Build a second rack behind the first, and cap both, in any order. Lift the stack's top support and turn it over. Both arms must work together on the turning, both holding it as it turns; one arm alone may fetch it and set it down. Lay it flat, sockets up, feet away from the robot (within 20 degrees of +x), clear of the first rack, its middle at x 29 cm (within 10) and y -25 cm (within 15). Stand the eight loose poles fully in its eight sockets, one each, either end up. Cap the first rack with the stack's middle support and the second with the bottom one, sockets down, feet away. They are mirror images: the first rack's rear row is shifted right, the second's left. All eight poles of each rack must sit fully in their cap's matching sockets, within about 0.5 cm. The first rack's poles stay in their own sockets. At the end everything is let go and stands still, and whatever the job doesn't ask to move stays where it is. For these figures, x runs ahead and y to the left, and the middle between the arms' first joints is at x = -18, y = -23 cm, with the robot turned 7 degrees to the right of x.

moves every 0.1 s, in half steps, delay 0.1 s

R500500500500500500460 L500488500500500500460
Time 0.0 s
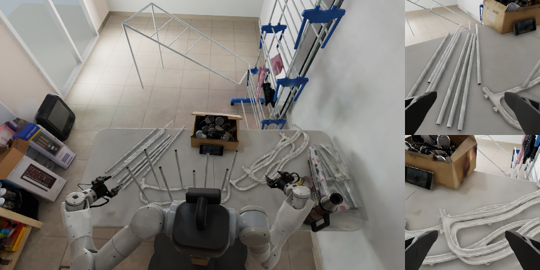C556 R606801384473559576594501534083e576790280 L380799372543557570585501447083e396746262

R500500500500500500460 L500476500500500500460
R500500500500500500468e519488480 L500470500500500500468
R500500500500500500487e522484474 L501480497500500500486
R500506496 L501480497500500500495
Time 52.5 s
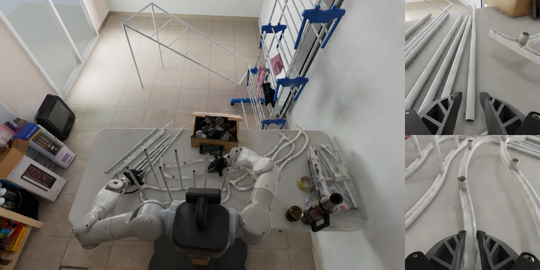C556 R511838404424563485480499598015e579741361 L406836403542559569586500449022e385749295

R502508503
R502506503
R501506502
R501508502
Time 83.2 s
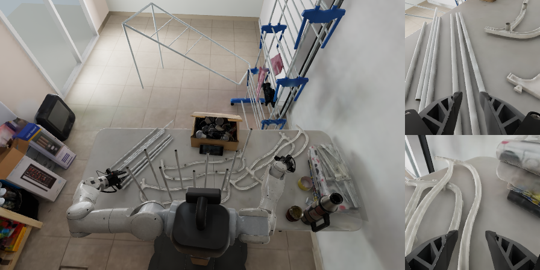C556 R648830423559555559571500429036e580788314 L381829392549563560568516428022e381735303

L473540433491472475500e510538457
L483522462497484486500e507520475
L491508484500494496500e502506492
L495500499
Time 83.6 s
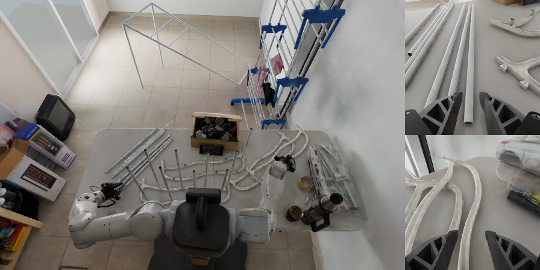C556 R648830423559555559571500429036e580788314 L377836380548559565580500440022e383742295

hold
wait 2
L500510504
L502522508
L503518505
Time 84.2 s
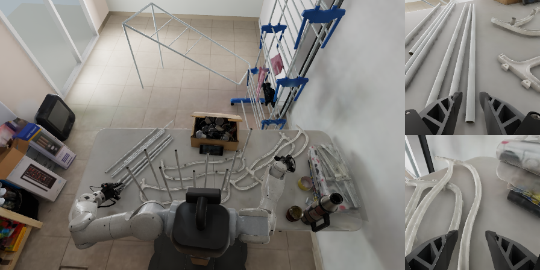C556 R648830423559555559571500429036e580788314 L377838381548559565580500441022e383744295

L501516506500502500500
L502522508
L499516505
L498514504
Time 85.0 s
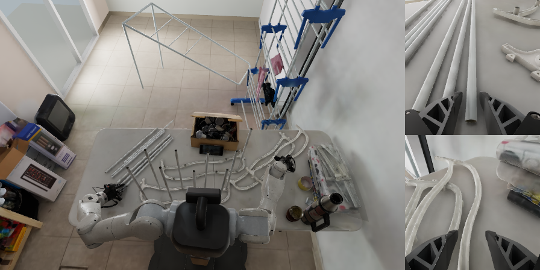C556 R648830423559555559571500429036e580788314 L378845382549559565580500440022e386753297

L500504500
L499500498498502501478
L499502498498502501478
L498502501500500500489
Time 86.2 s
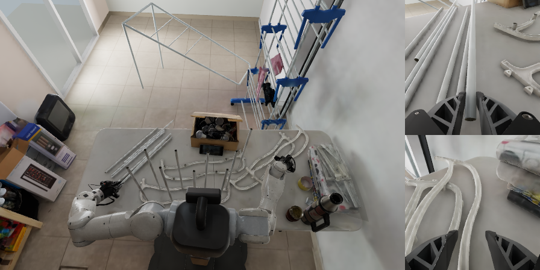C556 R648830423559555559571500429036e580788314 L376833383548558565580501440012e382739296

L505416497
L501432502e509498439
L499468503e506504471
L502492503
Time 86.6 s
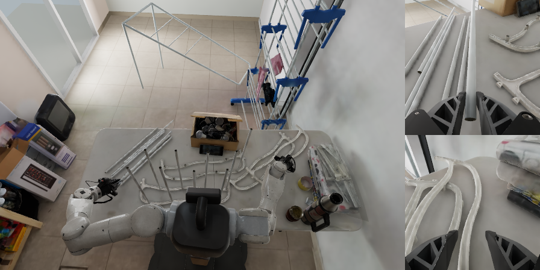C556 R648830423559555559571500429036e580788314 L377822382549559564580500440012e382735289

L500496504
L499496503
L499496503
hold
hold
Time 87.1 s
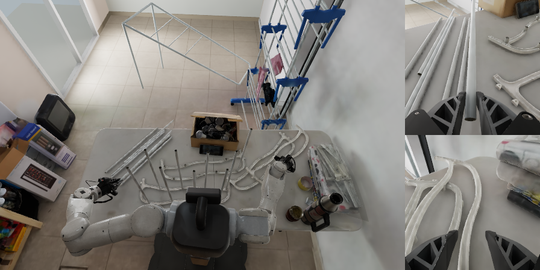C556 R648830423559555559571500429036e580788314 L378821382549559564580500440012e382735289

hold
L498488517503504501490e497498511
L498458561514510504490e492494539
L497412619528516509490e489484573
L498364658540522514490e491470597
L501320675546526520490e498454609
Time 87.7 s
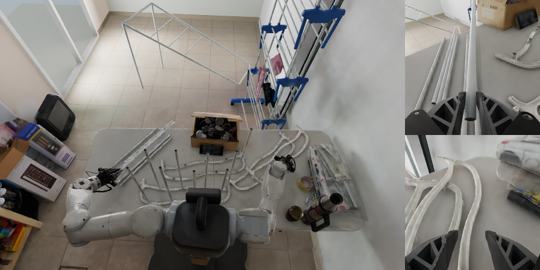C556 R648830423559555559571500429036e580788314 L378808399553551568573513433012e381732299

L505290670549528525490e507440609
L516274650552526526490e516430601
L513274619548520528490e522422579
L517312582539516524490e523436556
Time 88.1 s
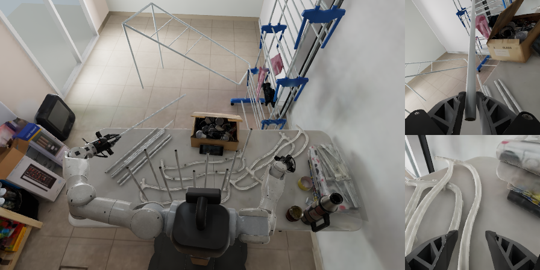C556 R648830423559555559571500429036e580788314 L381764432560535572554549431012e383721319

L511382544524508514490e515460531
L501456513508502507490e506484510
L497492502
hold
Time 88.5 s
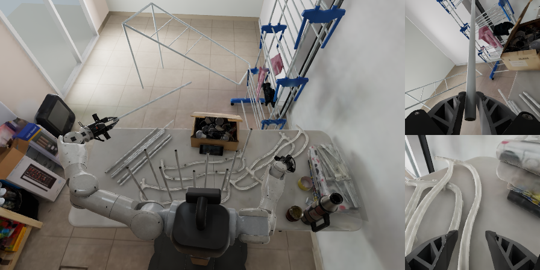C556 R648830423559555559571500429036e580788314 L383743441561530574545563437012e386713326

hold
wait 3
L507496505501502502490e502496503
L530482515500508509490e508486514
L563460529503516517490e517472525
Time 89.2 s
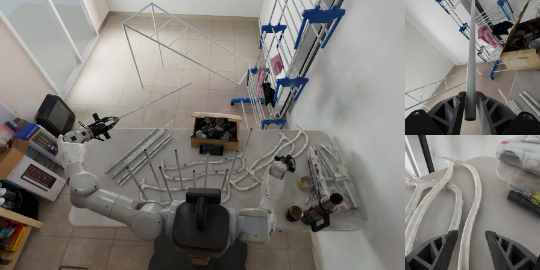C556 R648830423559555559571500429036e580788314 L385743441561531573543564436012e387711327

L595442540506522527490e527458535
L623428545508528534490e537446541
L651416547511534540490e549436550
L673414541512538546490e565430553
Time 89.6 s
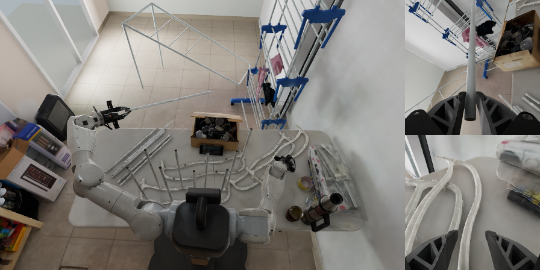C556 R648830423559555559571500429036e580788314 L406731450565542563516573434012e393702335

L694416529515542554490e577426550
L709420519517544557490e590424545
L722428505520546560490e602424538
L723444488524546562490e613428528
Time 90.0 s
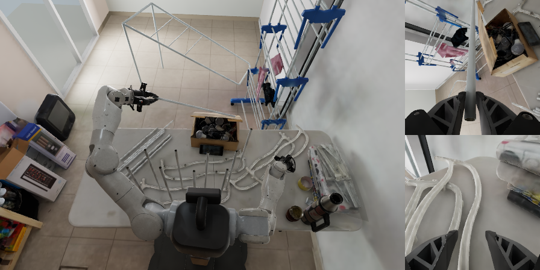C556 R648830423559555559571500429036e580788314 L447715456561563548466576445012e411687345

L725456470526546561490e618434518
L720474457526544561490e624444507
L711488446526544561490e626454499
L696502436526542557490e624466491
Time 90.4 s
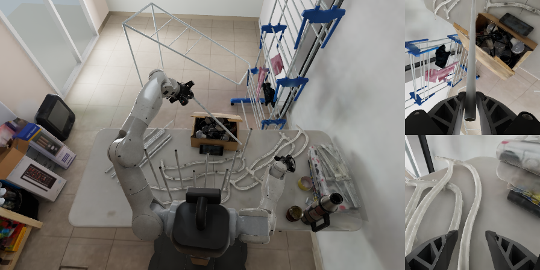C556 R648830423559555559571500429036e580788314 L494708449542579544420556477012e436674348

L678514433525540552490e616474482
L657526431525536548490e607484478
L636532431523534544490e595492476
L612532438521528536490e581498477
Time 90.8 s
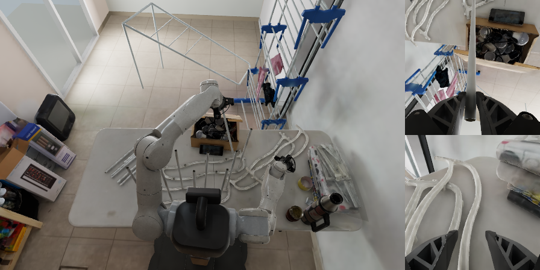C556 R648830423559555559571500429036e580788314 L530712435524583550403522510012e460669345

L589530449517524530490e565500477
L562524463512518521490e547502482
L534512478507510512490e526502490
L509500492e507500496
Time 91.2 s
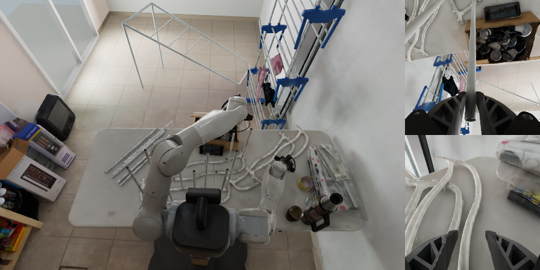C556 R648830423559555559571500429036e580788314 L547718425516582555404501527012e472670342

hold
L498496501
L497496502
L498496504
hold
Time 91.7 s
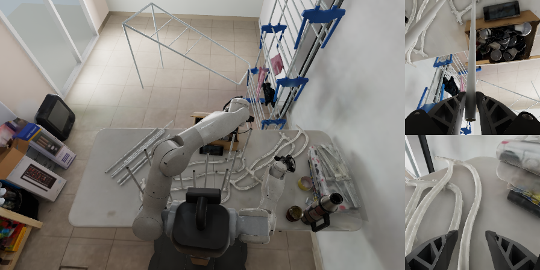C556 R648830423559555559571500429036e580788314 L548718425516582556404500528012e473670341

hold
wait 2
L499502505
L497504511
L498506513
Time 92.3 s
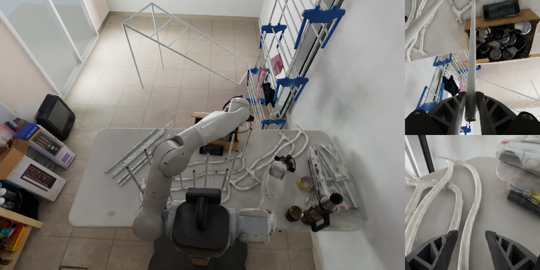C556 R648830423559555559571500429036e580788314 L548718426516581556404500528012e473670342

L497506511
L498506508e492510518
L498508508e490512519
L500506509
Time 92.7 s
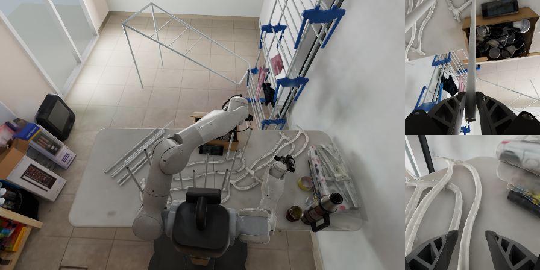C556 R648830423559555559571500429036e580788314 L547719428515581556404499528012e473671344

L499504510
L498504508
L499506505
L499506505
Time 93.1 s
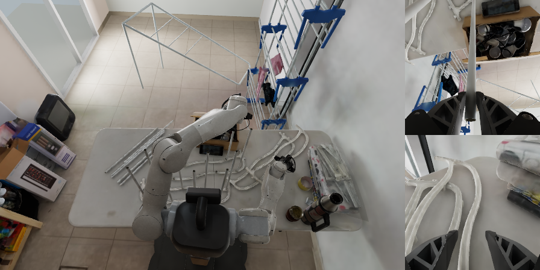C556 R648830423559555559571500429036e580788314 L547719430516581556404500527012e472673345

L498506508
L499506510e494512517
L499508510e492514518
L500506507
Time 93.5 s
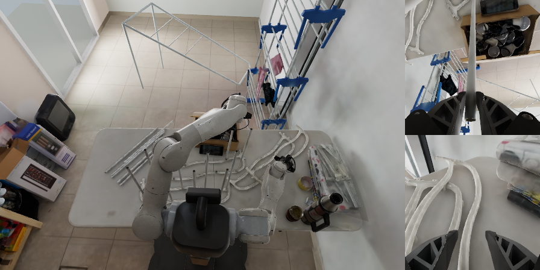C556 R648830423559555559571500429036e580788314 L546720431515581556404499528012e472674347

L499504505
L499502503
hold
hold
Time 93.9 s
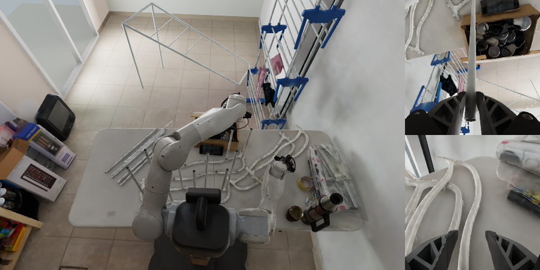C556 R648830423559555559571500429036e580788314 L546720432516581556404500528012e472675348

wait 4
L500504500
L500506500
L500510500
L498512501
L498512501
L498508501
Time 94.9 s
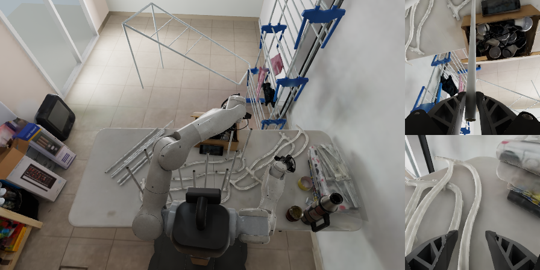C556 R648830423559555559571500429036e580788314 L546722432516581556404500528012e471675349

L499508498
L497510499e490506510
L498510501e491508512
L502510499
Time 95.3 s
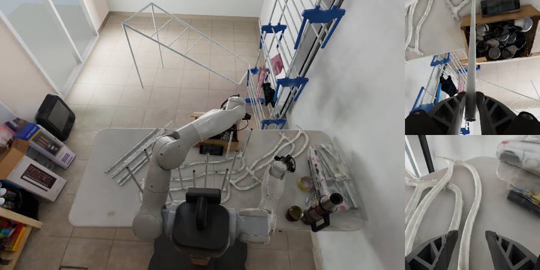C556 R648830423559555559571500429036e580788314 L546723432516581556404500528012e470676350

L501508497
L501510497
L502510499
L500510500
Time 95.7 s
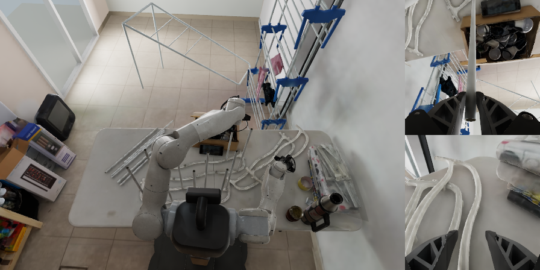C556 R648830423559555559571500429036e580788314 L546725432516581556404500528012e470676350

L500510500
L500510500
L499508498
L499508498
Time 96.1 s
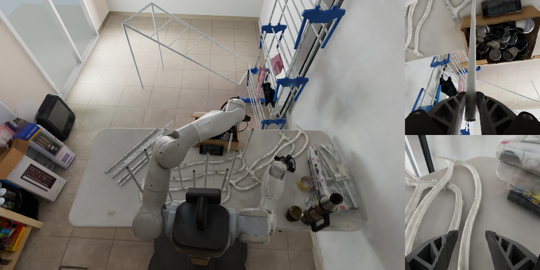C556 R648830423559555559571500429036e580788314 L546727432516581556404500528012e470676351

L500510500
L500500500
hold
hold
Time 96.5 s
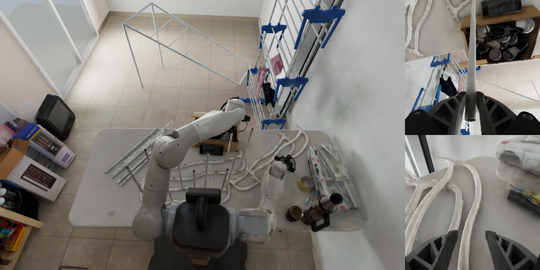C556 R648830423559555559571500429036e580788314 L546727432516581556404500528012e470676351

hold
hold
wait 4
L500502500502500499514
L500502500502500499511
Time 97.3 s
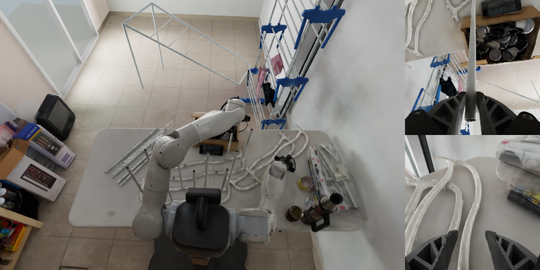C556 R648830423559555559571500429036e580788314 L546727432516581556404500528013e470676351

L498500501500500500508
L499496503
hold
hold
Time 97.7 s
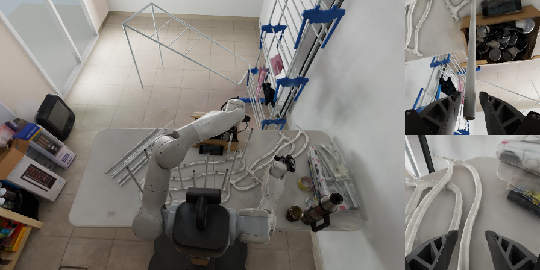C556 R648830423559555559571500429036e580788314 L546727432516581556404500527022e470676351

L500484500
L500470500
L501436495
L501412490
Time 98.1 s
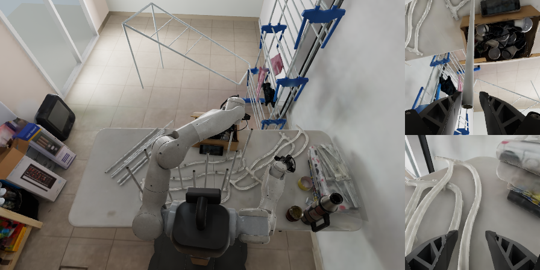C556 R648830423559555559571500429036e580788314 L545723432516582556404500527022e470676350

L502436496
L503478501
L503502498
L503502498
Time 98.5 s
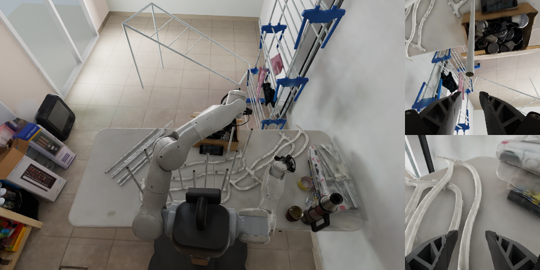C556 R648830423559555559571500429036e580788314 L546713431516581556404500527022e471675348

L503502498
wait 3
L492502502497498499500e494500501
L468504512493494495500e480496505
L432506525487486489500e458494508
L396510536482478485500e437492511
L371518537477472481500e421494511
